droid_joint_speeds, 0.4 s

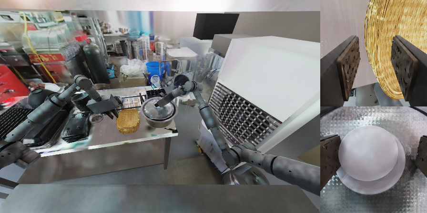R joints 146 -111 -74 -66 20 76 -31, 702 2 146, 42 53 -74, 77 -63 0, 63. L joints 49 79 -75 -90 -53 97 -50, 592 309 118, 10 -27 -96, 10 -96 28, 28. Torso joints 222. Base. Camera 81 0 655, 75 0 -66, 0 -100 1

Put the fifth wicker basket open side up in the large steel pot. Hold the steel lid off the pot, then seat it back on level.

[0.00, 0.00, 0.00, 0.00, 0.00, 0.00, 0.00, 0.21, 0.04, 0.04, 0.05, 0.06, 0.05, -0.08, 0.02, 0.64, 0.000, 0.000, 0.000, 0.000]
